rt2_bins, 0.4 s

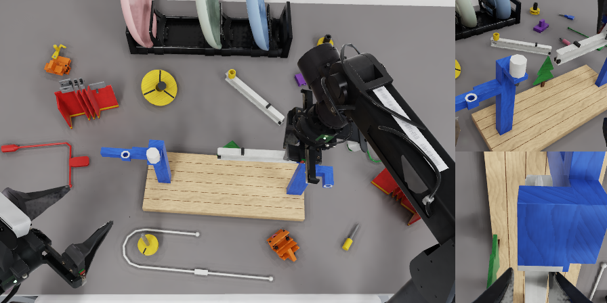R 312 -131 171, 2 27 -96, -100 4 -1, 22. L 167 189 273, 70 -60 -38, -61 -78 11, 86. Camera -5 9 853, 42 -4 -91, 0 -100 4

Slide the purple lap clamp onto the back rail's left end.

0 140 123 149 126 124 112 108 128 128 128 128 128 128 0
